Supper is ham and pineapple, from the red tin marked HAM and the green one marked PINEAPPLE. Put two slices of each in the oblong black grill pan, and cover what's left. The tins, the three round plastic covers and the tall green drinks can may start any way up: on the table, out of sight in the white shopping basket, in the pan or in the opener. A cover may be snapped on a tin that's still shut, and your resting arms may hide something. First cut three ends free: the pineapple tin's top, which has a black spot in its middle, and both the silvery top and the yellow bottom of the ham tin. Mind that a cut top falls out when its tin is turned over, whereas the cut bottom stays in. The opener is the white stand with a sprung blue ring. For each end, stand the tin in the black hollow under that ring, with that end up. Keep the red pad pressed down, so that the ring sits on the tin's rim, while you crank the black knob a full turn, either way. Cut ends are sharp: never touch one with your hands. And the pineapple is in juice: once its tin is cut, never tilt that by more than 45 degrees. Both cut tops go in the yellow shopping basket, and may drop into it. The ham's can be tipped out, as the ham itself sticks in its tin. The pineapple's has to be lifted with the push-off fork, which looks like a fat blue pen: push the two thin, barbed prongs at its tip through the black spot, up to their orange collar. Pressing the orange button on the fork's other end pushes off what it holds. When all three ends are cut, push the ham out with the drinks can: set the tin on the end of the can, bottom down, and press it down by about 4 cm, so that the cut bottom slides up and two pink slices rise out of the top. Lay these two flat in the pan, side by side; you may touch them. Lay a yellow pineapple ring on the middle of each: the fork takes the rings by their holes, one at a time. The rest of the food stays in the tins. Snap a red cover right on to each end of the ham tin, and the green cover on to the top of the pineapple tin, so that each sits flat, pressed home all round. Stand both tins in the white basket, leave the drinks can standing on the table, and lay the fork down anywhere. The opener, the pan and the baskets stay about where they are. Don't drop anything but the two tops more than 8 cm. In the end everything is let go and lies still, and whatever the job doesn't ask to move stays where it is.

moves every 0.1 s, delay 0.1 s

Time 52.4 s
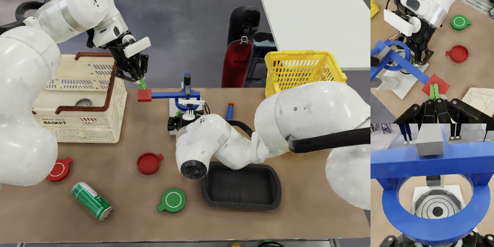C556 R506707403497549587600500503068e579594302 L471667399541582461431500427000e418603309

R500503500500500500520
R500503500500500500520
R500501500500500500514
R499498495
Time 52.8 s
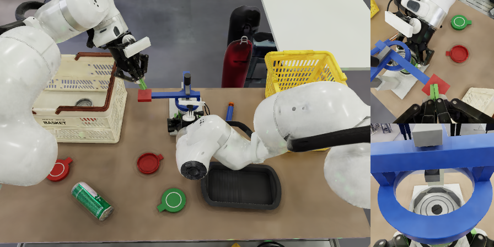C556 R507708403498549587600500503086e579595303 L471667399541582461431500427000e418603309

R500499489
R501497476 L500504500
R501495467 L500508500
R501489466 L501518500
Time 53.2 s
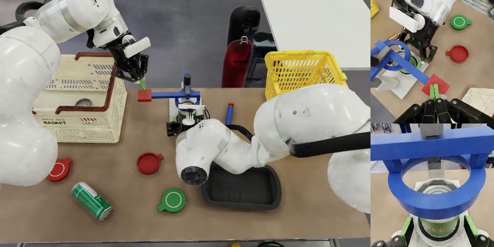C556 R506708397497550587600500503088e579592300 L471668399541582460431499427000e418604309

R502484471 L501526501
R503474483 L501530501
R502468490 L500529501
R502462496 L500524501
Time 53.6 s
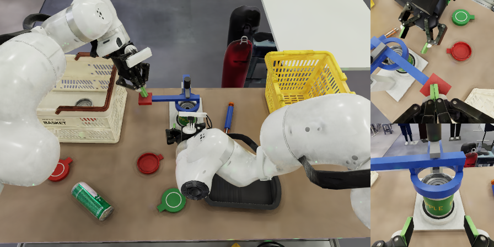C556 R506700387497549587600500503088e580586290 L471677399541582460431499427000e419604310

R503463496 L500520501
R503465498 L500513500
R502466501498500499500 L500510500
R502478512 L500509500
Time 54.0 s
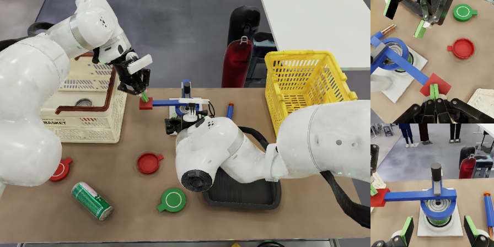C556 R507684387497549587600500503088e584581280 L471682399541582460431500427000e419605310

R501486523 L500509500
R501498533 L500509500
R499501538 L500509500
R499501538 L500509500
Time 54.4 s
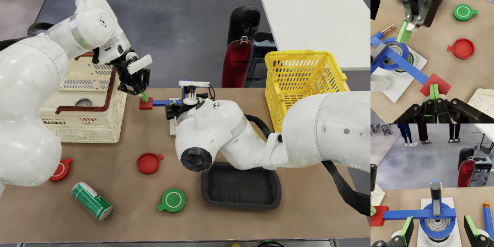C556 R507679397498550587600499503088e585582283 L471682399542582461431500427000e419605310

R499501535 L500509500
R499500524 L500509500
R498500515 L500509501
R499500505 L500509501
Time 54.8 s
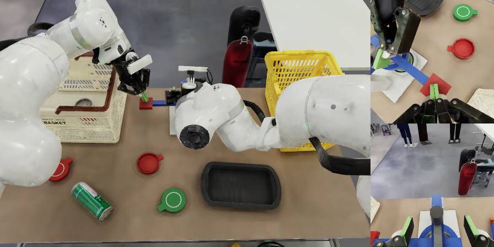C556 R506679410498550586600500503088e584586292 L471682399542582461431500427000e419605310

L500509500
L500509500
L500509500
L500509500
L500509500
L500509500
L500509500
R500500500500500500460 L500509500
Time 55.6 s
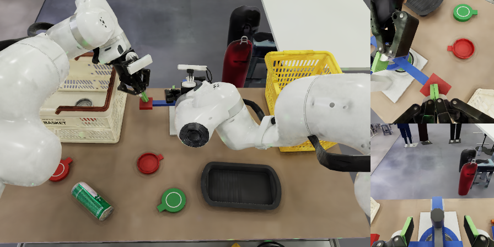C556 R506679411498550586600499503088e584586292 L471682399542582461431500427000e419605310

R500500500500500500460 L500509500
R500500500500500500460 L500509500
R500500500500500500460 L500509500
R500500500500500500460 L500509500
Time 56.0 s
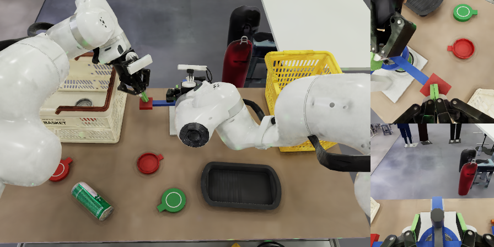C556 R506679411498550586600499503060e584586292 L471682399542582461431500427000e419605310

R500500500500500500460 L500509500
R496500500500500500460 L500509500
R492500499500500500465 L500509500
R485500496500500500475 L500509500
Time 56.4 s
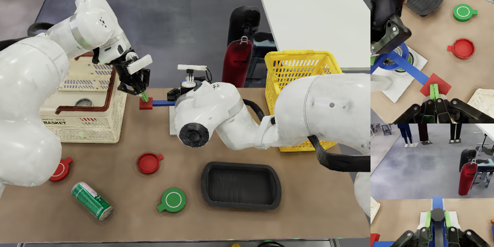C556 R505679411497550586600499503024e583586293 L471682399542582461431500427000e419605310

R480500493500500500478 L500509500
R480501484500501500478 L500509500
R483501479500501500478 L500509500
R492501475 L500509500
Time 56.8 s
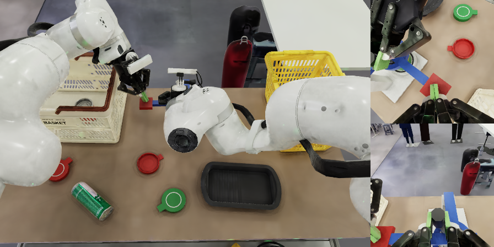C556 R498679406497550587600499503023e582587292 L471682399542582461431500427000e419605310

R498501473 L500509500
R507501473 L500509500
R514501474 L500509500
R521501481 L500509500
